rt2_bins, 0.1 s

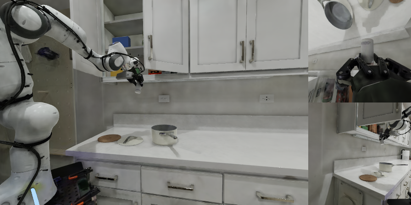R 608 189 440, 67 29 -69, -39 92 2, 46. Camera 94 -683 356, 60 80 -5, 80 -60 -2

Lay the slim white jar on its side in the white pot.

0 128 126 121 127 130 127 237
